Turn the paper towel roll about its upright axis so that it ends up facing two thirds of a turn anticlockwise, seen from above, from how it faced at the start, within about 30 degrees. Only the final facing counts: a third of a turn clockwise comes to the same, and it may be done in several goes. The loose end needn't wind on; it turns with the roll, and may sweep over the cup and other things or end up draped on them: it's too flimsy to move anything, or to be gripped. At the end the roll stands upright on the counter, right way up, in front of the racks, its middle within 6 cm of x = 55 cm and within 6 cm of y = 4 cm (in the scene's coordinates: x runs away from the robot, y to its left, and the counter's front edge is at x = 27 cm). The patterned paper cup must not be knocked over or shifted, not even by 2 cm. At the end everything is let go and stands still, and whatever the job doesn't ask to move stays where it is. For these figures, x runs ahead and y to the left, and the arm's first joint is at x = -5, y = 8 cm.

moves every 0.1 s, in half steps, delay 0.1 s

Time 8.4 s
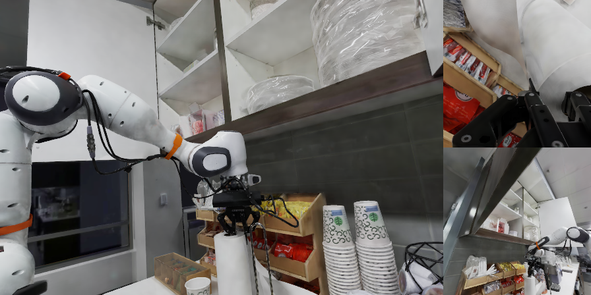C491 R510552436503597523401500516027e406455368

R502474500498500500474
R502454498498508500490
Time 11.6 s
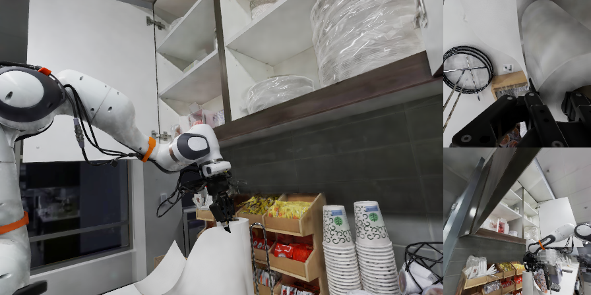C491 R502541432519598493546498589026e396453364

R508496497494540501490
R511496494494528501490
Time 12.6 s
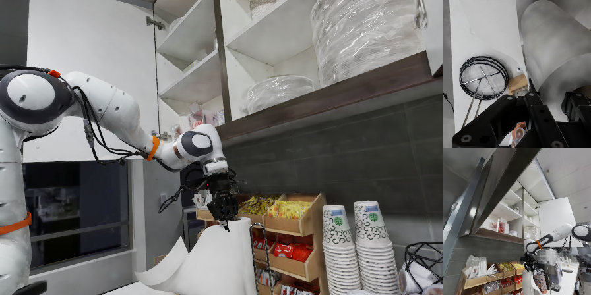C491 R503541432516598486563500577026e399453367

hold
hold
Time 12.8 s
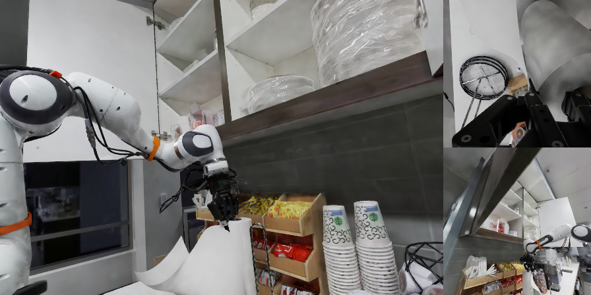C491 R503541432516598486563501577026e399453368

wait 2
R498514498
R498528498
R498532498
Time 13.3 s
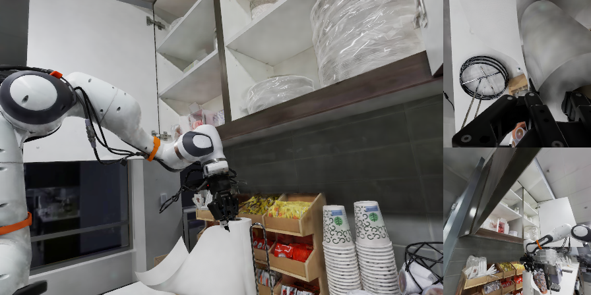C491 R503541432516598486563501577026e400453368

R500538500
R502538502
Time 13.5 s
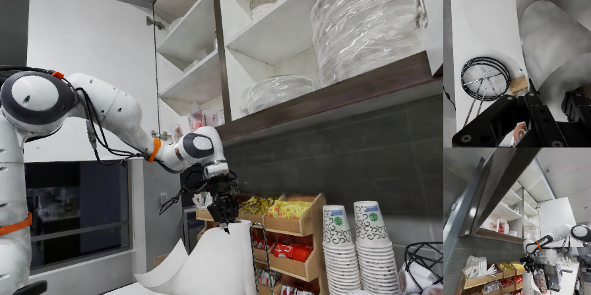C491 R502543432515598485564502577026e400454368

R503536504503498495490
R503532504505498495490
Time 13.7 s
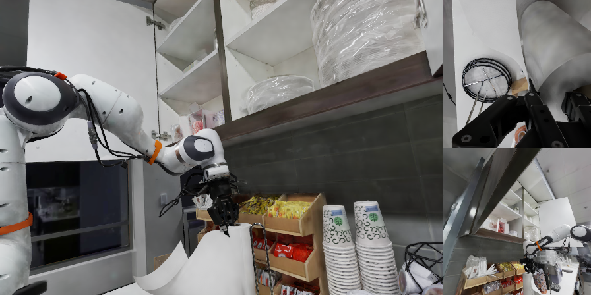C491 R502545432514598484564503577026e401454369

R503528504505498495490
R503526504505500495490
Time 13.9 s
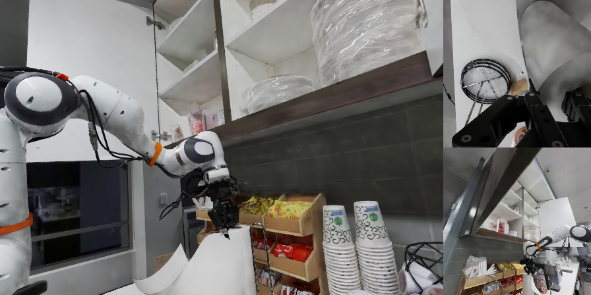C491 R502548432514598484563503577026e401454369

R503526504505500495490
R503526504505498495490
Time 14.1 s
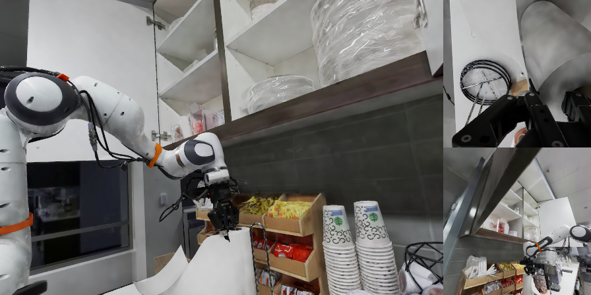C491 R502548432514598485564503577026e401454369

R503522504505498495490
R505516503503498495490
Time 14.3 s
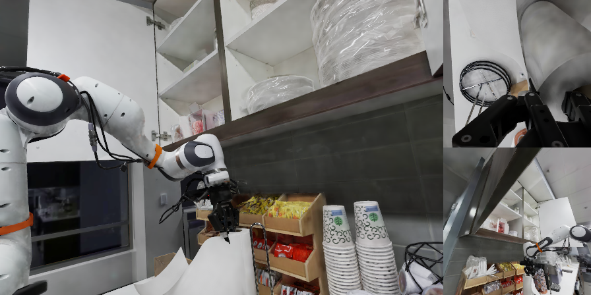C491 R502550432514598485564503577026e401454369

R505512503
R505510505505500495490
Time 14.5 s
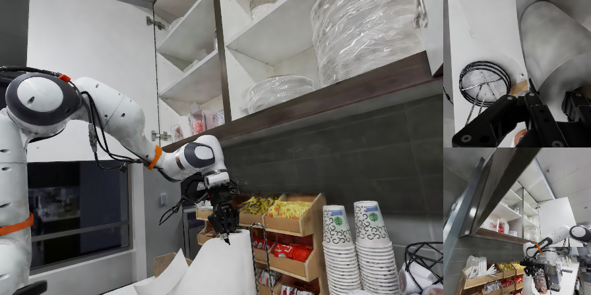C491 R502550431515598484563503577026e402454369

R503508506506500497490
R503508506506500497490
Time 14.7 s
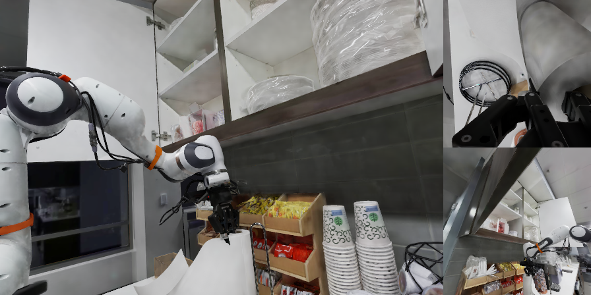C491 R502550432515598485564502577026e402454369

R501508504
R500506502
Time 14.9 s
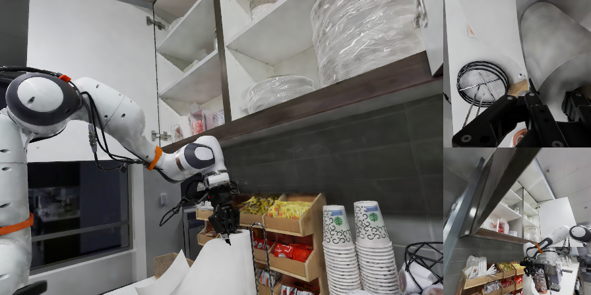C491 R503551432516598485563501577026e402454369

hold
hold
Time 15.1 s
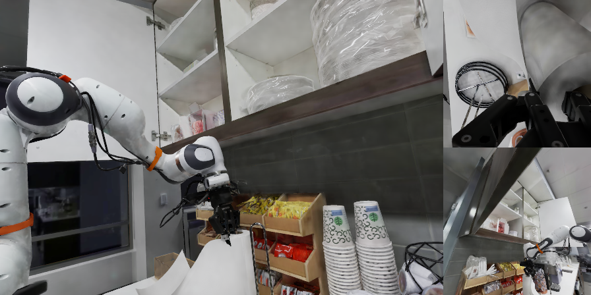C491 R503551432516598486563501577026e402454369

hold
hold
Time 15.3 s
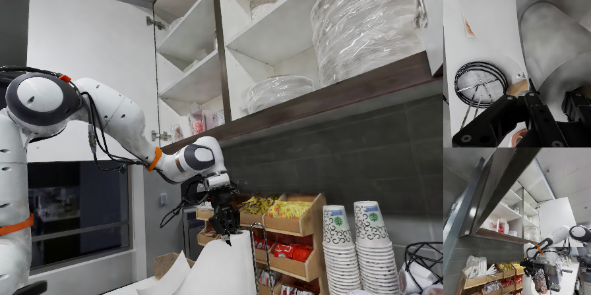C491 R503552432516598486563500577026e402454369

R496500499
R496498499
R496498499
R496498499
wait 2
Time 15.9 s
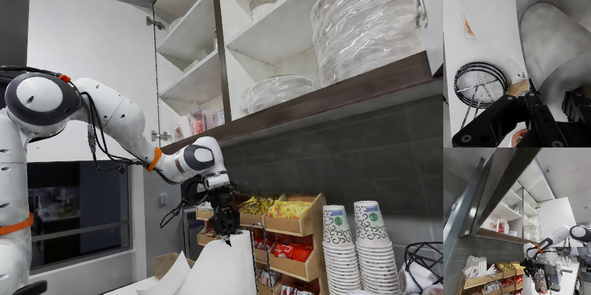C491 R503551432516598487564500577026e401454369

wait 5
R498498500500498500530
R498498500500498500530
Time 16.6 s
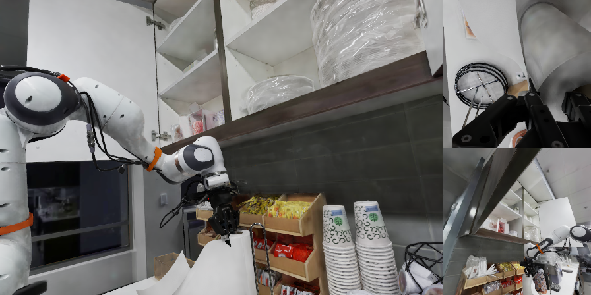C491 R503551432516598487564500577026e401454369

R498498500498498500530
R498498502498498500522
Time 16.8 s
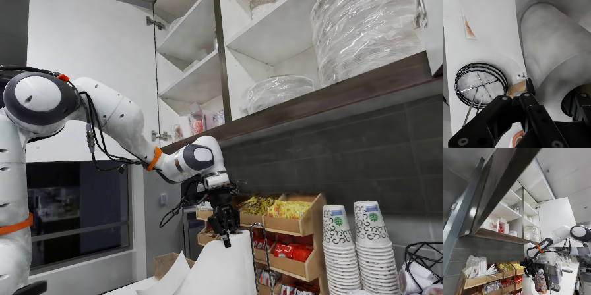C491 R503551432516598487564499577044e401454369

R496490503498498500512
R496480503
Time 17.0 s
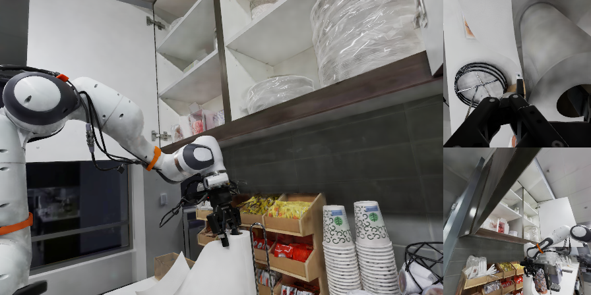C491 R502551432517598487564499577057e401454369

R488448504
R483418505
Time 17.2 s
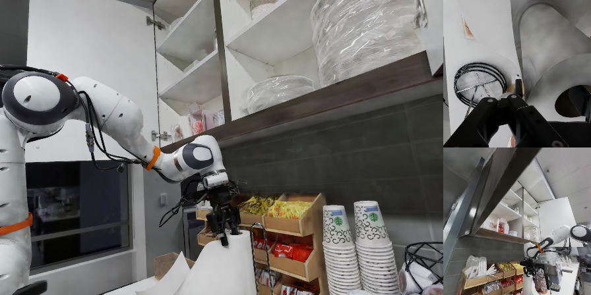C491 R502550433517598487563499577057e400454368

R467392499
R454378493
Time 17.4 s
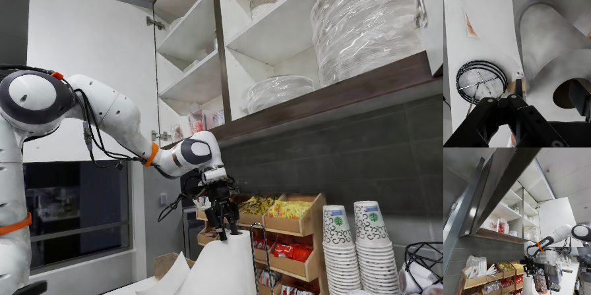C491 R501545433517598487564499577057e398453367

R460410492
R475448494
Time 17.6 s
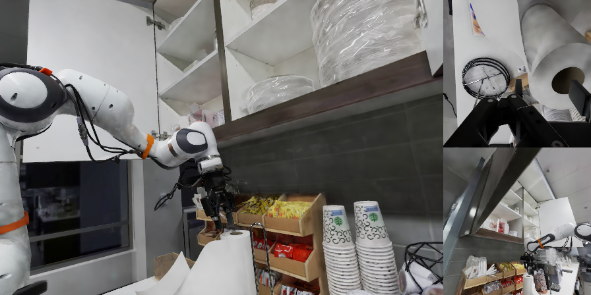C491 R498536433518598487564498577057e395453365

R489482496
R498502498497498505500
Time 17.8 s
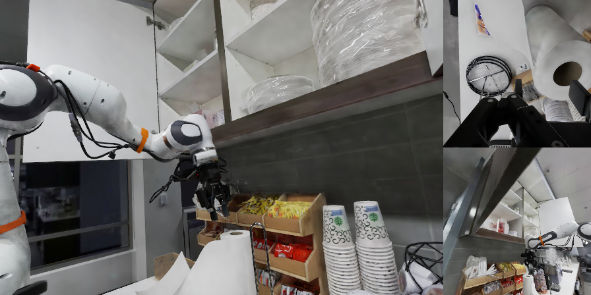C491 R496530432518598488564497577057e392452362

R500508500497498505500
R500506502497498505500
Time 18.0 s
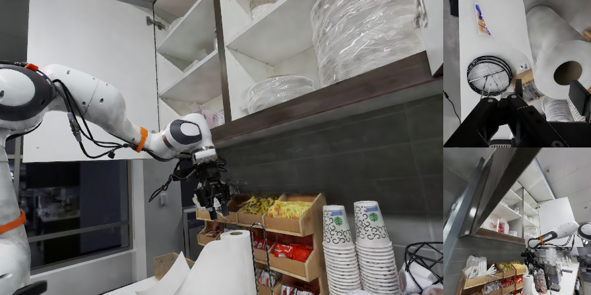C491 R495531432518598488564498577057e392452362

R502506502
R505504503
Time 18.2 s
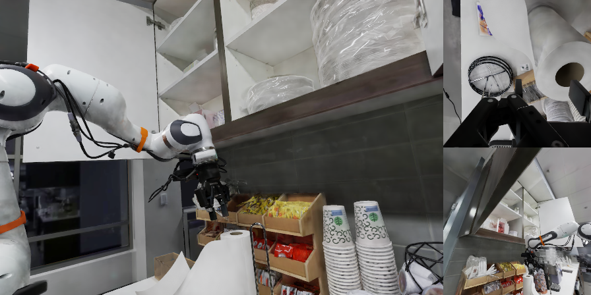C491 R495531432517598487563499577057e392452362

R507500503
R507496503
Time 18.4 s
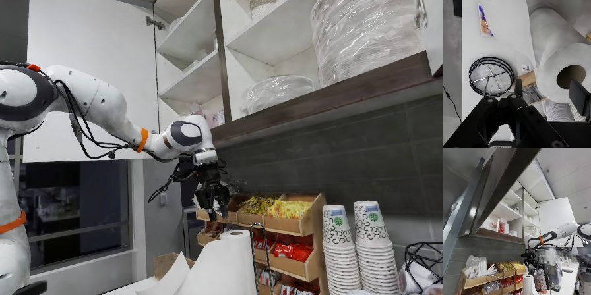C491 R495532432517598487563500578057e393452363

R506494501
R504496501
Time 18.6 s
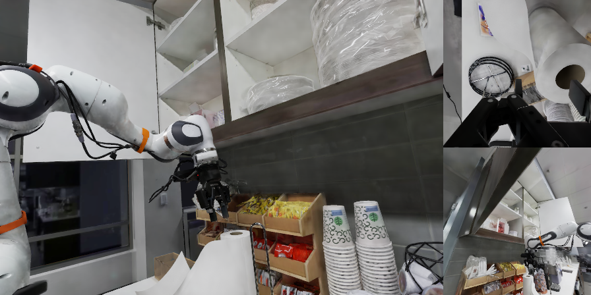C491 R496532432516598487563500578057e393453363

hold
hold
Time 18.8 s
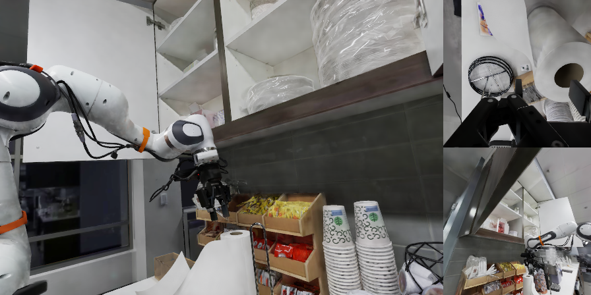C491 R496531432516598487563500578057e393453364

hold
hold
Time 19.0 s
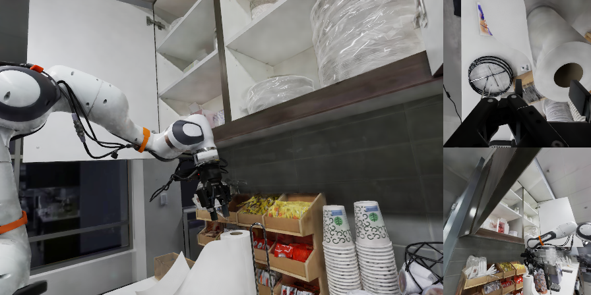C491 R496531432516598487563500578057e393453364

hold
hold
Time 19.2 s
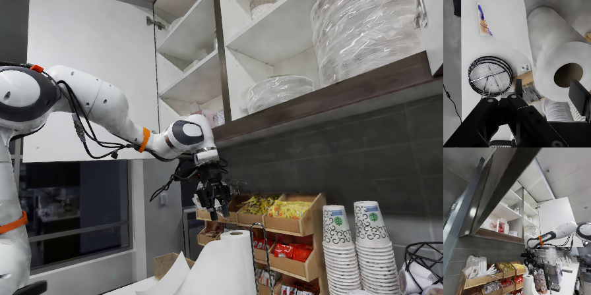C491 R496531432516598487563500578057e393453364

hold
hold
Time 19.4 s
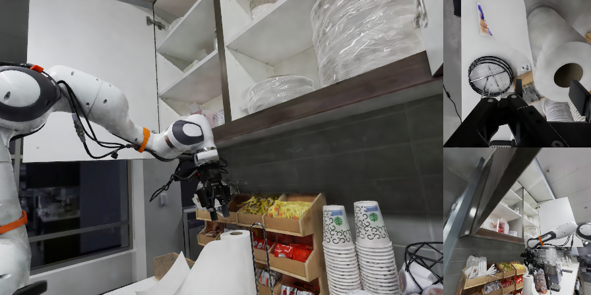C491 R496531432516598487563500578057e393453364

hold
hold
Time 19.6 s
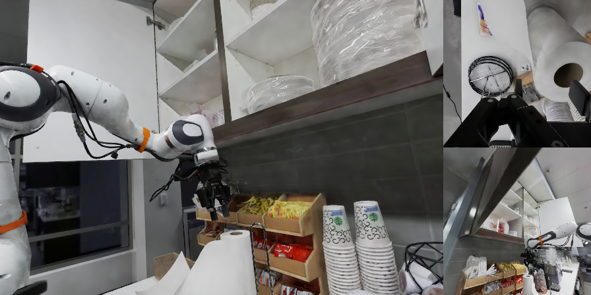C491 R496531432516598487563500578057e393453364

hold
hold
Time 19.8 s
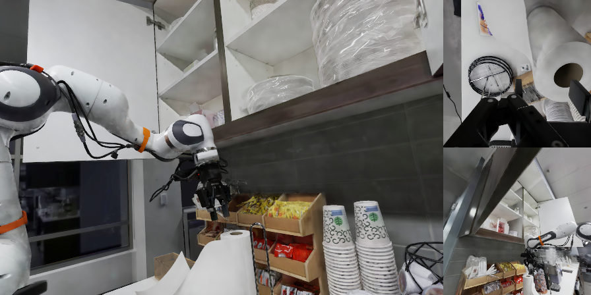C491 R496531432516598487563500578057e393453364

hold
hold
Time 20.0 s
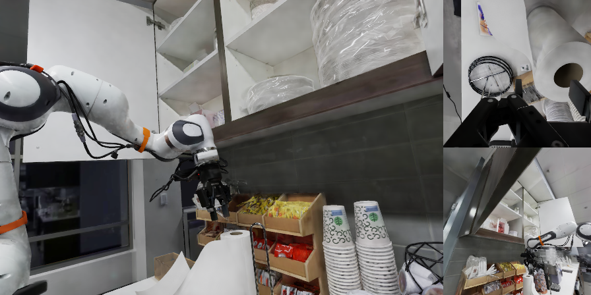C491 R496531432516598487563500578057e393453364

done
